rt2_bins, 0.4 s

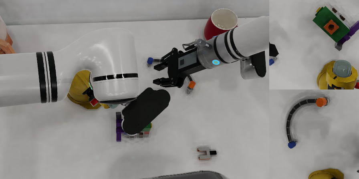R 423 -79 155, 19 60 -78, -98 19 -10, 30. L 409 62 161, 41 13 -90, -56 81 -15, 18. Camera 98 21 775, 43 -5 -90, -12 -99 0

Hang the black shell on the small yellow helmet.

0 137 148 125 159 117 132 134 135 136 112 139 123 125 235
